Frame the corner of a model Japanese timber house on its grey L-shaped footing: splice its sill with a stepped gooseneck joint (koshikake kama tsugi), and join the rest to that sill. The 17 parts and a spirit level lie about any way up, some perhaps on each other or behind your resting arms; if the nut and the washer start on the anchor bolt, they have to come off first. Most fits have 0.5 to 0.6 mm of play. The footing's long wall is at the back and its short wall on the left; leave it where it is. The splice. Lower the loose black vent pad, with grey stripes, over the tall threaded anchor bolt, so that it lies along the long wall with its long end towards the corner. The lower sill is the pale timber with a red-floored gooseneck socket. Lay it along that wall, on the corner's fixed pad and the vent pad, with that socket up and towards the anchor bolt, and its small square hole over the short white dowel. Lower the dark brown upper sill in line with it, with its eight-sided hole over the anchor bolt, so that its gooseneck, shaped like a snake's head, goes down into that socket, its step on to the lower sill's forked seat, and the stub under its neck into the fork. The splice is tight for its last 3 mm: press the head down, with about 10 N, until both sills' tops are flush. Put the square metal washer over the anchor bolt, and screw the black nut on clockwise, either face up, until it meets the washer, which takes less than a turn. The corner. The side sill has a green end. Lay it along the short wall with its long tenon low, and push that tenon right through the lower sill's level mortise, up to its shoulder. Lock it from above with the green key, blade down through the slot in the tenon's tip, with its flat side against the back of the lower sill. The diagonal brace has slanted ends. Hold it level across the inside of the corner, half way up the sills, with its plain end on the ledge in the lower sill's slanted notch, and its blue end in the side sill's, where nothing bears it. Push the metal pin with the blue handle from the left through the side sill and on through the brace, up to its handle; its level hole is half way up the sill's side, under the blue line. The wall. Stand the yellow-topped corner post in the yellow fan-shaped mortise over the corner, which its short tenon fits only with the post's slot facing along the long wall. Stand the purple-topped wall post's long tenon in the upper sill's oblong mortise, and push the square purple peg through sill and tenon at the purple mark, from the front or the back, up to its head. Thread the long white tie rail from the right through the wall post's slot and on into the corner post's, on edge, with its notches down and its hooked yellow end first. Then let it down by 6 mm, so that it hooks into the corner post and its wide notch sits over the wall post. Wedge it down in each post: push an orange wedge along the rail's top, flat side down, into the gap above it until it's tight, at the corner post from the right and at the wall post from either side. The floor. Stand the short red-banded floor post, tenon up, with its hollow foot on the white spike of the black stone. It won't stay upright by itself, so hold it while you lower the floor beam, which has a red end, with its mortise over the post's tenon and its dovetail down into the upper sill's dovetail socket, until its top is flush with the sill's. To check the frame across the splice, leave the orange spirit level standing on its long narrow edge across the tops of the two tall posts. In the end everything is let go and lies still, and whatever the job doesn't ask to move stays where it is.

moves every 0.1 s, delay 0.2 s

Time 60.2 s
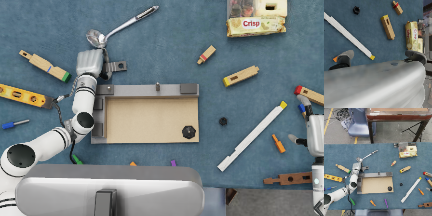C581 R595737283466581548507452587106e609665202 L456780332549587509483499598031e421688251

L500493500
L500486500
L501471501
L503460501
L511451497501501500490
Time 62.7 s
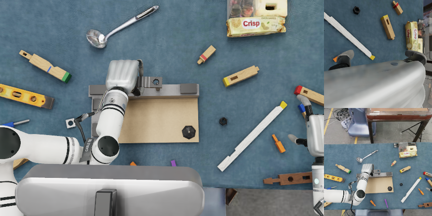C581 R595737283466581548507452587106e609665202 L486744311550587501498500600031e425661260

L502498502
L502497502
L502497502
L502497502
L501498502
hold
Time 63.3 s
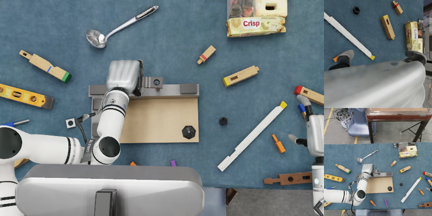C581 R595737283466581548507452587106e609665202 L487743311550587501498500600031e425661260

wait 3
L501501499
L501502498500498500490
L500503496
L500503496500497500490
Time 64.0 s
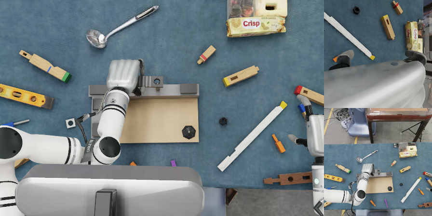C581 R595737283466581548507452587106e609665202 L487743311550587503497499600031e426661260

L500504497
L501504498
L499505500
L499507500
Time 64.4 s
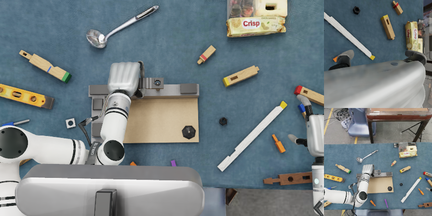C581 R595737283466581548507452587106e609665202 L487744310550587504494499600031e428663260

L499507499
L499508498
L499508499
L498508499
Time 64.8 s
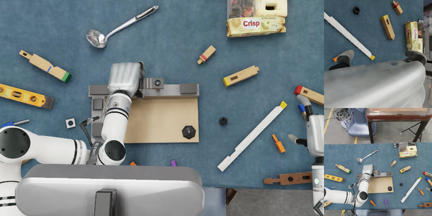C581 R595737283466581548507452587106e609665202 L487746311550586504494498600031e428664260

L498506499
L499505499
L499504499
L499504499
